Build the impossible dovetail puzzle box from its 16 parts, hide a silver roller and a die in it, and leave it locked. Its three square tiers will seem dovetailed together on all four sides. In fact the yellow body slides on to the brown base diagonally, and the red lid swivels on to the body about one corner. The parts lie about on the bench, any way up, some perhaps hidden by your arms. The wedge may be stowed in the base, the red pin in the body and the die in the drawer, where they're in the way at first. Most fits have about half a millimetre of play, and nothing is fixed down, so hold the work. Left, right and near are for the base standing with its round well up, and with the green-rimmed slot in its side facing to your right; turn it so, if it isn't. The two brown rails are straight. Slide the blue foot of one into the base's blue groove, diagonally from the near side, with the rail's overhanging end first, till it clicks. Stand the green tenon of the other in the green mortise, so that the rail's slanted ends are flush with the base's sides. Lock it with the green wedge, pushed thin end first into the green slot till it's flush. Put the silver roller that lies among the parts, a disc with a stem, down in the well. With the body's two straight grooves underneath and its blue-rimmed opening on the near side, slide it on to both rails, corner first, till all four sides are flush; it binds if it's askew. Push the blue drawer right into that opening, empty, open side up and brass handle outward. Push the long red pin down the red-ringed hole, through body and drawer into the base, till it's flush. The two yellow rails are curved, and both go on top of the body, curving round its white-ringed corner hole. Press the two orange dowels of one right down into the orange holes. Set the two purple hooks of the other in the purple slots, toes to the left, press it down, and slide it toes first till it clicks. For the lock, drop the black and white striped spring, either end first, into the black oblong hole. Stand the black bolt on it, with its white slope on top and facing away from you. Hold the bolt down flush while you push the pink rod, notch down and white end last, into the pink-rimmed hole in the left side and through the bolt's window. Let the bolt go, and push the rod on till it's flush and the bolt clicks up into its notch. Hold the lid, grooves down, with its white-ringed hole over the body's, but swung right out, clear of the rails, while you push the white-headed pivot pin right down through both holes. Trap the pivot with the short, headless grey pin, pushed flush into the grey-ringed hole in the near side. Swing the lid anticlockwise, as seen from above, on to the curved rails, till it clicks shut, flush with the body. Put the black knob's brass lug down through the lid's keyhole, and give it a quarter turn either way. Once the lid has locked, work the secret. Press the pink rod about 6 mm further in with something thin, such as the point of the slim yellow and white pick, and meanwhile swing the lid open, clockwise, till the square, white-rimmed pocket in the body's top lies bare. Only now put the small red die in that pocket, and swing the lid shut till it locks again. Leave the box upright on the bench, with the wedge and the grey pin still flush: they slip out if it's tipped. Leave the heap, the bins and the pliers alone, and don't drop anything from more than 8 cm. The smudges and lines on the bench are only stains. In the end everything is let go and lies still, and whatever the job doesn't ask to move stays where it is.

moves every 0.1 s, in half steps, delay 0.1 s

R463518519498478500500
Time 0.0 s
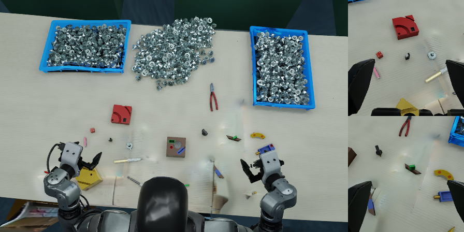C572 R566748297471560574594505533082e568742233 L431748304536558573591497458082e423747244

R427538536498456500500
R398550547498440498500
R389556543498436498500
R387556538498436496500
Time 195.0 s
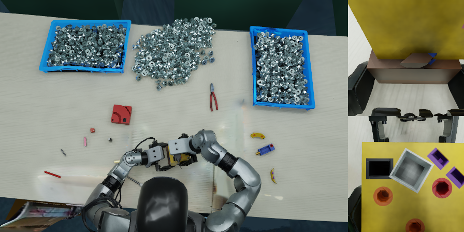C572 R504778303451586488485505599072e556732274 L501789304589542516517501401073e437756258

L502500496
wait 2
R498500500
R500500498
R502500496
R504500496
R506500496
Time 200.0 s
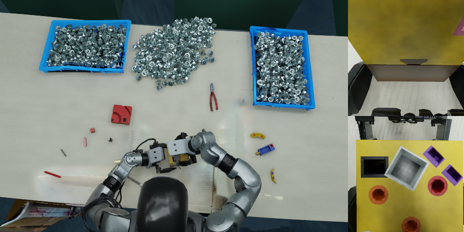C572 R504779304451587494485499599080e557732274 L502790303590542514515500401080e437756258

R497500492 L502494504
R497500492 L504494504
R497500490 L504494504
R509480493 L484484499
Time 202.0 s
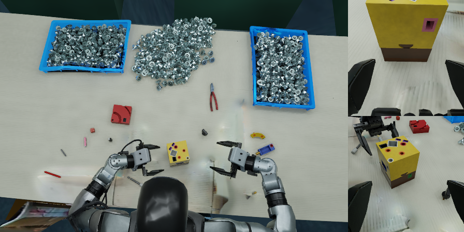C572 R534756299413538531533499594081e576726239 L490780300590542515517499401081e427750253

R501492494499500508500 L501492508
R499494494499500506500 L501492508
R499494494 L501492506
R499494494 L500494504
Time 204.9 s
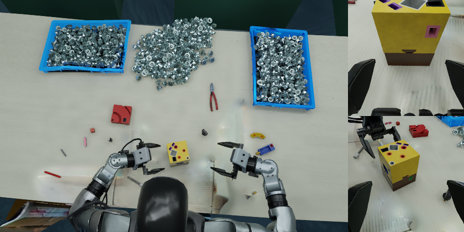C572 R535755298411534531534500594081e576726238 L491778301590539517518501402081e428750253

L522522502
L514516501
L510514499
L512512499
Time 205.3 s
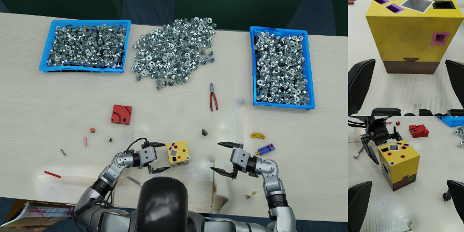C572 R535755298411534531533500594081e576726238 L495780302590540517518501402081e430752255

L514512501
L514512501
L512512501
L512512501
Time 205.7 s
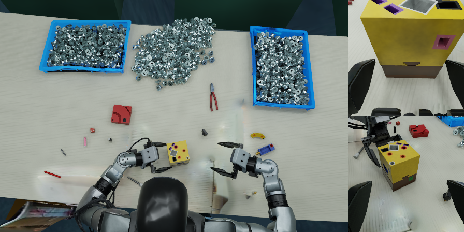C572 R535755298411534531533500594081e576726238 L497781302590540517519501402081e432753256

L514510501500498502500
L512510499
L508508497
L506504496
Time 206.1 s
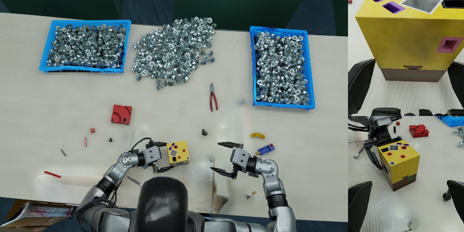C572 R535755298411534531533500594081e576726238 L499782303590540519520501402081e433754256

L504504498
L504504498
L504504496
L502504496
L502502498
L502502498
L502504498
L502502498
L502502498
L502504498
L502502498
L502504498
L502504498
L502502498
L502502498
L502502498
L502504498
L502502498
L502502498
L502502498
L502502498
L502504498
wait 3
L502500500500500498460
L502500500500500500460
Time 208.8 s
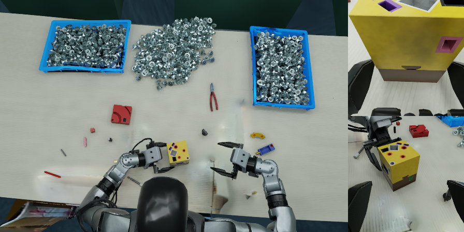C572 R535755298411534531533500594081e576726238 L499783303590540518520501402076e433754256

L500500500500500500460
L500500500500502500460
L502500500500502500460
hold
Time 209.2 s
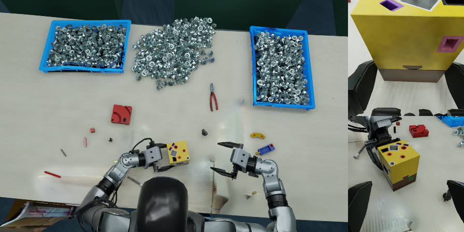C572 R535755298411534531533500594081e576726238 L499783303590540518520501402072e433754256

hold
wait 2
L502498496500486500490
L503496494500474500490
L505496490500464498490
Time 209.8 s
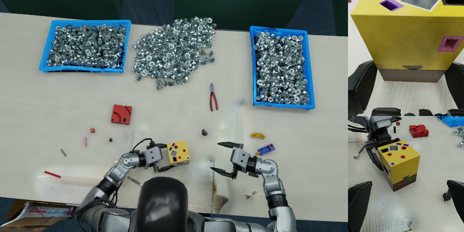C572 R535755298411534531533500594081e576726238 L500783302589540522523501403072e433754255

L505496492500462500490
L505498494500462500490
L505500494500464500490
L504502496500476500490
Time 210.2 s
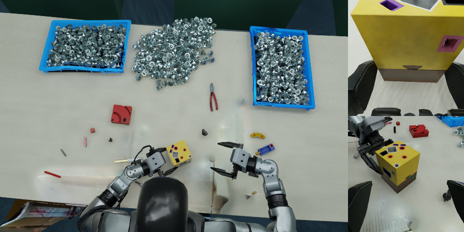C572 R535755298411534531533500594081e576726238 L501783301582540541544501410072e434756247

L502500496500488500490
L499502494
L499502494
L501500494
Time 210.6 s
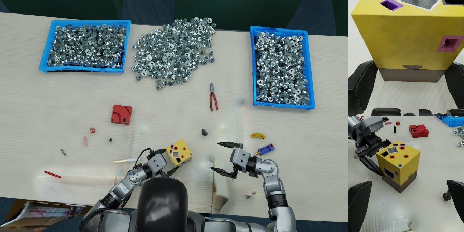C572 R535755298411534531533500594081e576726238 L501783301578540547551501414072e435757245

L501500494
L501502494
L499502494
L499502494
L501500494
L500500496
L501502494
L501502494
L501500494
L499500494
L499502494
L501502494
L500502496
L500502496
L501500494
L500502496
L500502496
L501500494
L500502496
L502502496
L499502494
R514512505498526500460 L500500496
R531524507494554501460 L502500496
R539526511494572501466 L500502496
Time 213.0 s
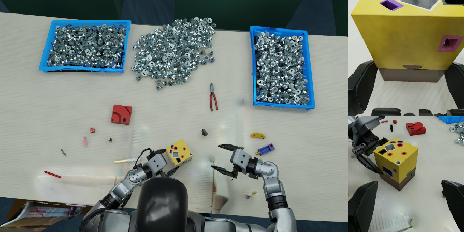C572 R537758298415536538542503591059e576725236 L501783301578540548552501414072e435757245

R538518519500576500485 L499502494
R538520521500578500495 L501502494
R542522519498578500500 L500502496
R544526516496578500500 L499502494
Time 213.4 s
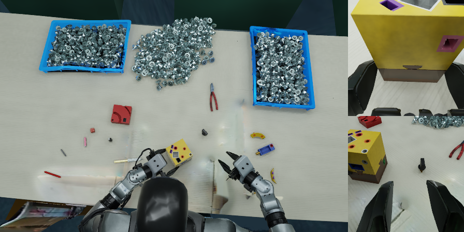C572 R544763299441539571578505562035e575722226 L501783301578540548552501414072e435757245

R543530512494578501500 L499500494
R543534508494578502500 L500502496
R542542500490578503500 L500502496
R542542498490578501500 L502500496
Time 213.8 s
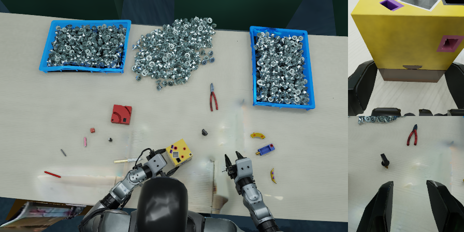C572 R553767303481540590598506519035e573727221 L501783301578540548552501414072e435757245

R540544495488578501500 L500500496
R540546493488576501500 L500502496
R539546491488576501500 L501502494
R539546491488576501500 L500502496
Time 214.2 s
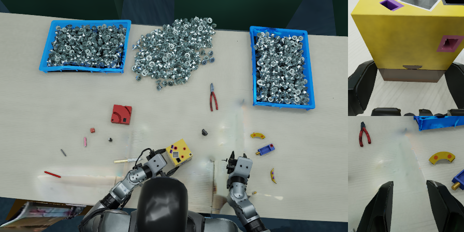C572 R561773304524543587595507470035e567739222 L501783301578540548552501414072e435757245

R541548491486578501500 L500502496
R541548491486576499500 L501502494
R541546491486576497500 L500502496
R535540489488566497500 L500502496
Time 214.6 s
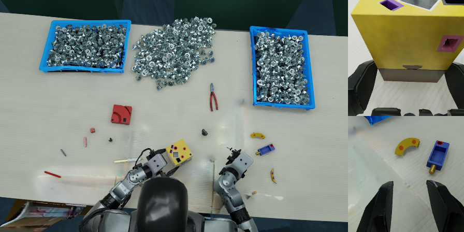C572 R569780304560548564571506429035e558751231 L501783301578540548552501414072e435757245

R529532492490558497500 L501502494
R523520492494542495500 L500502496
R514512495496528496500 L500500496
R508506497498516496500 L501502494
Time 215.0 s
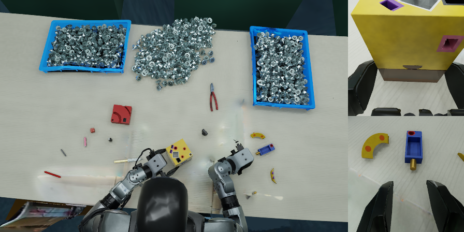C572 R575785303577551538544501410035e550757240 L501783301578540548552501414072e435757245

R500502502500508496500e473510510 L500502496
R494500504e476510504 L499502494
R492496505 L501500494
R495494506 L500502496
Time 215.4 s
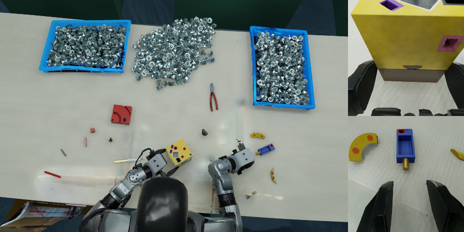C572 R576787302580551532536500407035e547758241 L501783301578540548552501414072e435757245

R491494507 L501500494
R489496507 L501502494
R489496507 L500500496
R489496507 L500502496
R489496507 L501502494
R489496507 L500502496
R489496507 L500502496
R489496507 L501500494
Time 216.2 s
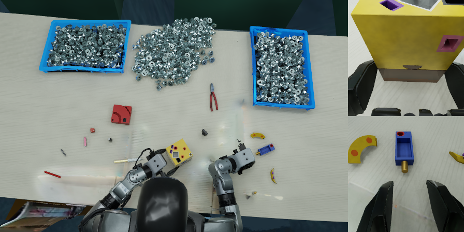C572 R577786302580550532537500407035e547758241 L501783301578540548552501414072e435757245

R490496505 L500502496
R494498504 L500502496
R496498502 L501502494
R496500502 L500500496
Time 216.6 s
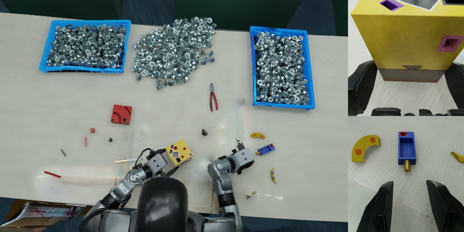C572 R575786303580550533538500408035e547758242 L501783301578540548552501414072e435757245

R496500502 L500502496
R496500502 L499502494
R496500502 L500502496
R496500502 L502500496
L499502494
L501502494
L501500494
L501502494
L501502494
L500502496
R514508505498500500492 L502500496
R525514510498498500492 L501502494
R531516509498500500495 L499500494
R531516505 L501500494
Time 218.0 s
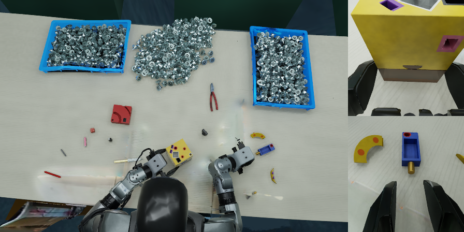C572 R577787304580549534540499408028e547758242 L501783301578540548552501414072e435757245

R527514506 L502500496
R524512504 L501502494
R520510502 L499502494
R518508502 L499502494
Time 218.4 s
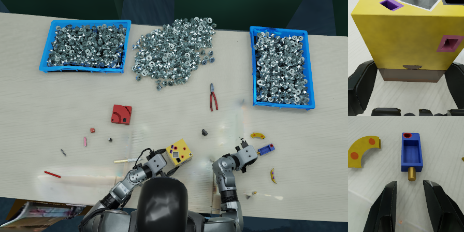C572 R581790305580550534540499408028e548757244 L501783301578540548552501414072e435757245

R518506502 L501500494
R518506502 L501502494
R518506502 L501502494
R514504501 L502502496
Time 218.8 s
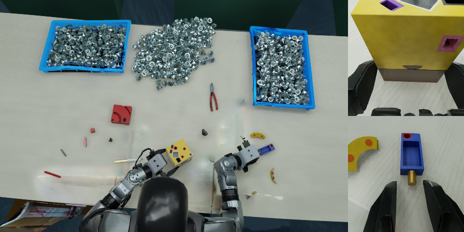C572 R583791306580550534540499408028e548757245 L501783301578540548552501414072e435757245

R510502499 L501502494
R506502498 L499502494
R506502498 L501500494
R506502496 L501500494
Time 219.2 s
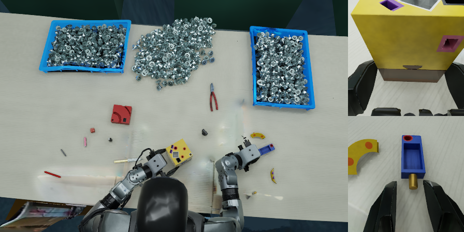C572 R583791307580550534540499408028e549757245 L501783301578540548552501414072e435757245

R506502496 L501500494
R506502496 L501502494
R506502496 L499502494
R506502496 L500502496
R504502498 L500500496
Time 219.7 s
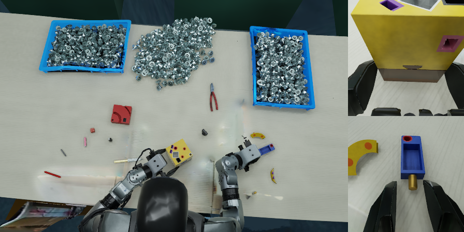C572 R584791307580550534539499408028e549757245 L501783301578540548552501414072e435757245

hold
hold
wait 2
R502500498498498500500
R504500496
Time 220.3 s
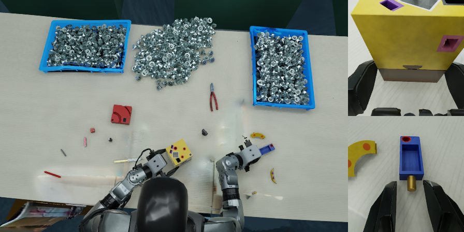C572 R584791306580550533539499408028e549757245 L501783301578540548552501415072e435757244

R502500496498498500473
R500500498500500502473
R500500498500500500486
R498500498500500500492
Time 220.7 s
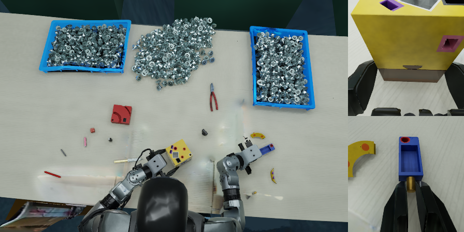C572 R584791306580550534540499408009e549756245 L501783301578540548552501415072e435757244

R500500498500500500492
R498500498500500500492
R498502498
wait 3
R496478496
R494454497
R467446491500478500492
R445452485502456500492
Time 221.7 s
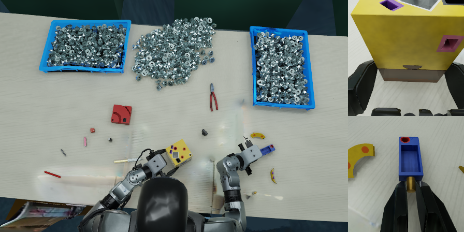C572 R584788305579551534540498409009e551756242 L501783301578540548552501415072e435757244

R414468475502432500492
R392474477504420504492
R382478476504416504492
R377478474506416503492
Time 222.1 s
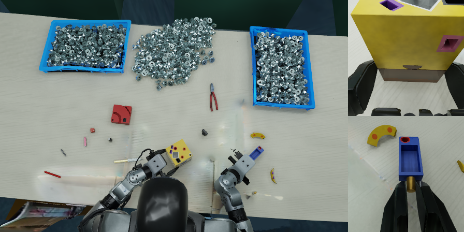C572 R571784298562552559571497429009e556752228 L501783301578540548552501414072e435757244

R379478472506416501492
R379478468506416503492
R379478466506416503492
R380480462506416503492
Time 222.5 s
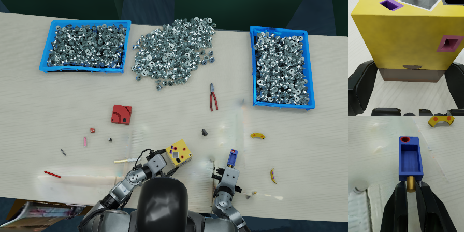C572 R551782292525553581596498472009e562742217 L501783301578540548552501414072e435757244

R380482460504416504492
R382484456504418504492
R394486459502428504492
R408488462502438504492
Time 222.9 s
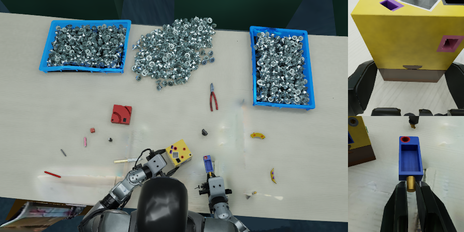C572 R532780285482552584598500521009e567734215 L501783301578540548552501414072e435757244

R433492471500454502492
R450492478500466502492
R469496485500480502492
R479498486500488502492
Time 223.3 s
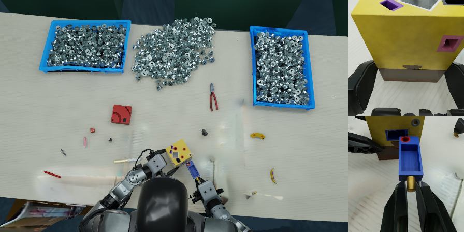C572 R521779281460551577589500546009e569732218 L501783301578540548552501414072e435757244

R489498491500494502492
R494498495
R496498496
R498500496
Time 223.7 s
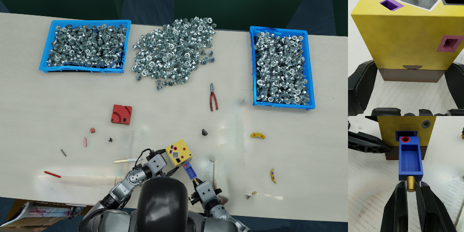C572 R520778280457550575587501549009e570732218 L501783301578540548552501414072e435757244

R498500496
R498500496
R498498496
R496498496
R496498496
R496498496
R496498496
R496498496
R498498496
R498498496
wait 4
R496500502
R495500506500498500492
R495502508
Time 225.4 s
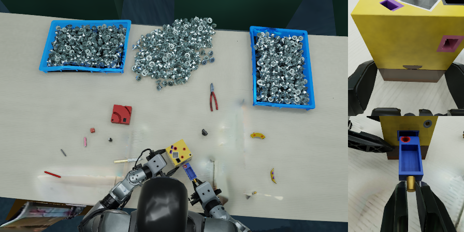C572 R519778280457550575587501550009e570732218 L501783301578540548552501414072e435757244

R495502506500498500492
R494502504
R496502502
R500504500
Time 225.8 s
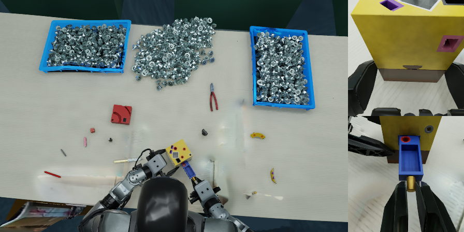C572 R518778282456549575586500551009e570733219 L501783301578540548552501414072e435757244

R500504500
hold
hold
R500504500
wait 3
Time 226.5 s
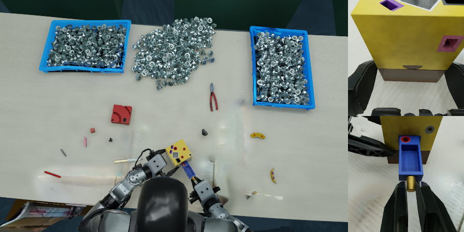C572 R518778282456550575586500551009e569733219 L501783301578540548552501414072e435757244

R502504498
R504506498496502500492
R502504498
hold
hold
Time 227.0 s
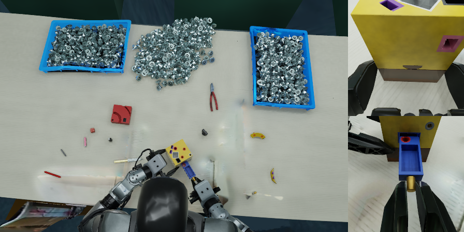C572 R518779281456551574586500550009e569733219 L501783301578540548552501414072e435757244

hold
hold
hold
R500498500
R500496502
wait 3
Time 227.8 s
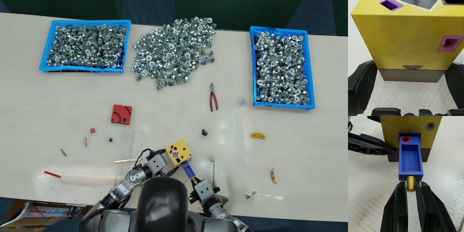C572 R518779281456551574586501550009e569733219 L501783301578540548552501414072e435757244

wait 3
R498500502502498498492
R498500504
R497500506
R494502504
R494502504
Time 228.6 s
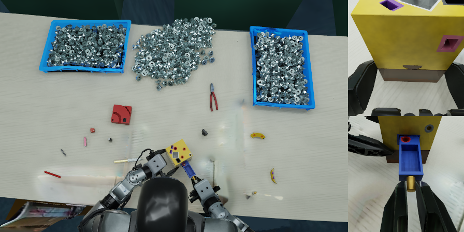C572 R518779282456551574586499551009e570733220 L501783301578540548552501414072e435757244

R494500504
R493500507
R491500511
R491502511
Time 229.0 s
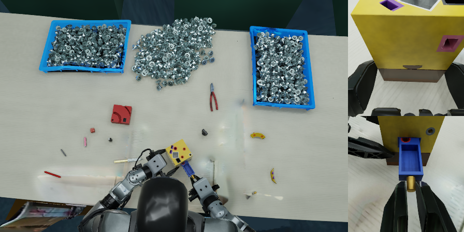C572 R517779284456551574586499551009e569735221 L501783301578540548552501414072e435757244

R493502511
R493500511
R493500511
R491502511
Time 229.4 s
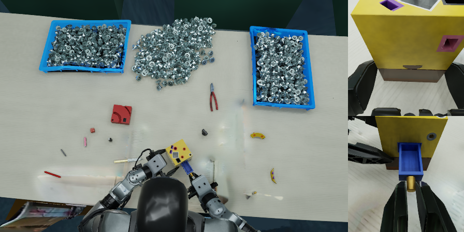C572 R516779286456551574586499551009e569737222 L501783301578540548552501414072e435757244

R491502511
R493502511
R493502511e502506518
R491502513e502508520
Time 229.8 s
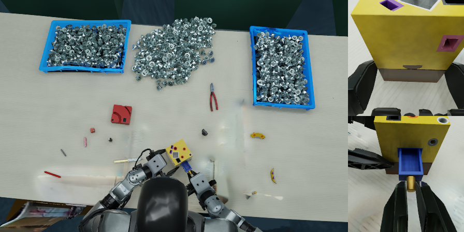C572 R515779288456551574586499551009e568739224 L501783301578540548552501414072e435757244

R493502511
R493502511
R493502513
R493500513
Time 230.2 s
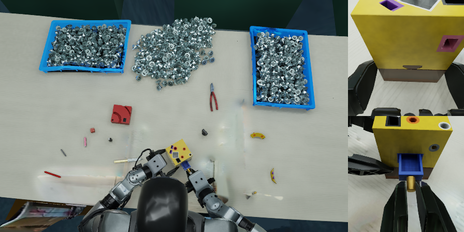C572 R514779290456551574586500551009e568740227 L501783301578540548552501414072e435757244

R493500513
R493502513
R493502513
R493500515
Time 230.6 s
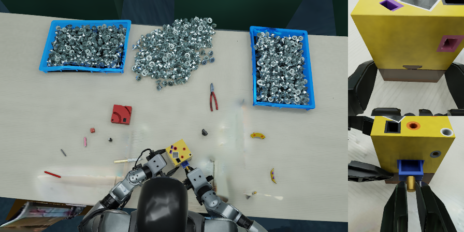C572 R513779291456551574586500551009e567742229 L501783301578540548552501414072e435757244

R491500515
R493500515
R493502515
R491500515
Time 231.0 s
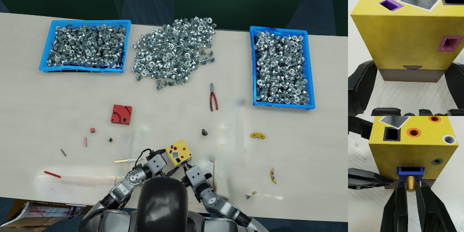C572 R511779293456551574586500551009e566744231 L501783301578540548552501414072e435757244

R491500515
R495500508
R498500504
hold
